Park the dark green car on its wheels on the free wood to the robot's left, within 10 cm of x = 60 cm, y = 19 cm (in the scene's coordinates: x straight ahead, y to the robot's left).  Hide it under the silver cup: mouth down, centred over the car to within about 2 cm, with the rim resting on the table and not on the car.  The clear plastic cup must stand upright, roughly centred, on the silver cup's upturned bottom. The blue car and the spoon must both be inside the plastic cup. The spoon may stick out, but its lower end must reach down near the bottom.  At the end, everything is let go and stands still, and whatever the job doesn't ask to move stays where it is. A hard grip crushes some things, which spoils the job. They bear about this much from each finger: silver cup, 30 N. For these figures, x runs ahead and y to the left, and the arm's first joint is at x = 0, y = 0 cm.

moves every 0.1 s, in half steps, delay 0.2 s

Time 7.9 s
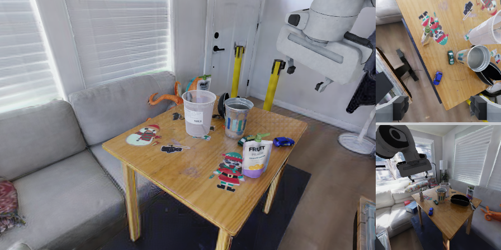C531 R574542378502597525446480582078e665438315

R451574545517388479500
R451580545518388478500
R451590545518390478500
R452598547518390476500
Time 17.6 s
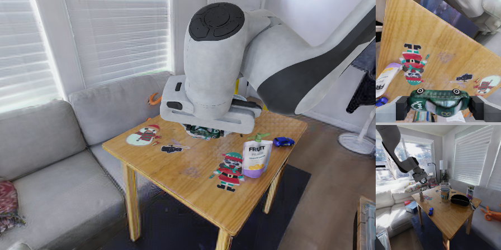C531 R512569357504588547402494520072e606454331

R476654491491506495500
R477612498
R478576500
R478548500
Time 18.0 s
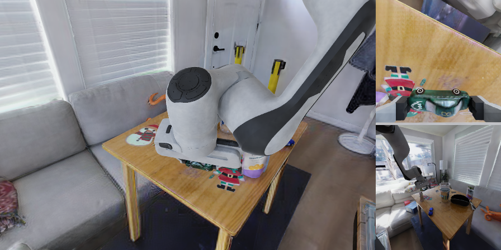C531 R510593355512591541403501526072e593467335

R479532499
R481522498
R483520497
R486520498
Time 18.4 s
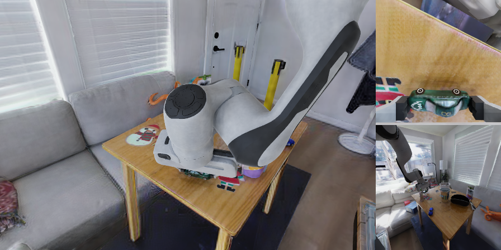C531 R509599355512591540404501527072e590471336

R486522498
R488520497
R490516498
R495510498
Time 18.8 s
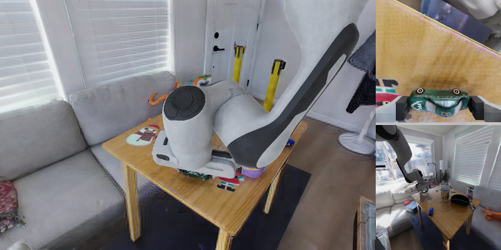C531 R508599355511591541403500526072e589472335

hold
hold
R503494501
R503496501
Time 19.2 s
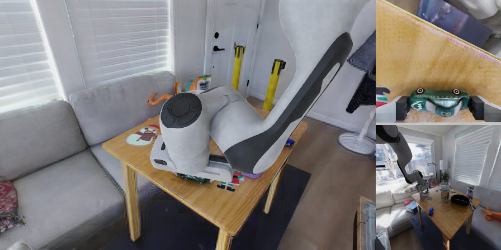C531 R507602355511591541403500526072e587474335

R504496500
R504496500
R504496500
R504496500
R504496500
R504496500
R504496500500500500514
R504496500500500500506
R504496500500500500505
R504498500
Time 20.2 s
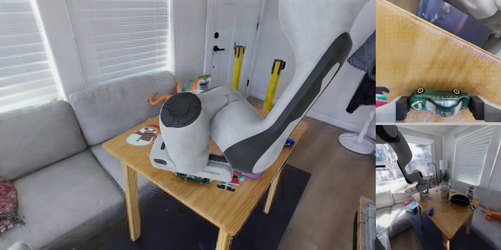C531 R507602355511591541403500526074e587474335

R506500499
R506500499
R506500499
hold
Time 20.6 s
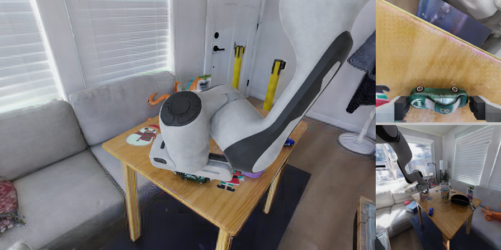C531 R507601355511590541403500526075e588474335

R502490499
R500482500
R500452500
R500424500
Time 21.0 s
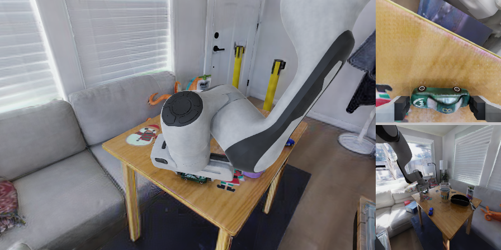C531 R507601355511590541403500526075e588473334

R505388511502488495500
R511360519505478487500
R523358540511456477500
R531366556517438470500
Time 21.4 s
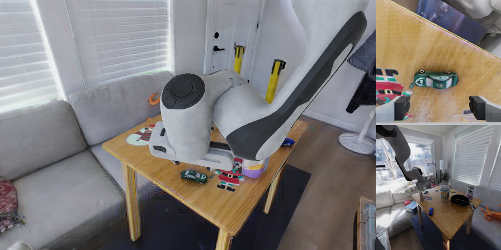C531 R506591357509590543403498523075e592468334

R538394575523422460500
R541420587529410453500
R542442589532406447500
R539454588534406442500
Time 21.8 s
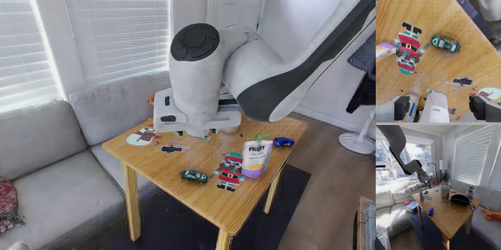C531 R509570366505584554401511492075e602458333

R536458580533406440500
R533460575533408438500
R533462570534410435500
R534462568535412433500
